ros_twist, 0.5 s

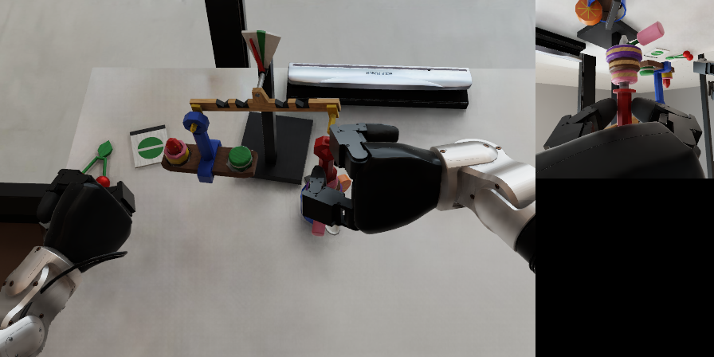R 327 -70 165, 69 54 -48, -61 79 1, 14, tips -12 67 124, -12 90 121, -48 37 56. L 346 223 48, 54 46 -70, 61 -79 -5, 22, tips 22 70 121, 25 99 126, 51 42 48. Camera -3 -26 708, 50 2 -87, -2 -100 -4

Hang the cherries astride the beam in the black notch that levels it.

right_twist: {linear: {x: 0.000, y: 0.000, z: -0.001}, angular: {x: 0.00, y: 0.00, z: 0.00}}
right_gripper: {position: 0.000}
right_thumb: {thumb_x: 0.000, thumb_y: 0.000, thumb_z: 0.000}
right_index: {index_x: 0.000, index_y: 0.000, index_z: 0.000}
right_middle: {middle_x: 0.000, middle_y: 0.000, middle_z: 0.000}
left_twist: {linear: {x: 0.006, y: 0.008, z: -0.006}, angular: {x: 0.06, y: -0.05, z: -0.08}}
left_gripper: {position: 0.029}
left_thumb: {thumb_x: 0.000, thumb_y: 0.000, thumb_z: 0.000}
left_index: {index_x: 0.000, index_y: 0.000, index_z: 0.000}
left_middle: {middle_x: 0.000, middle_y: 0.000, middle_z: 0.000}
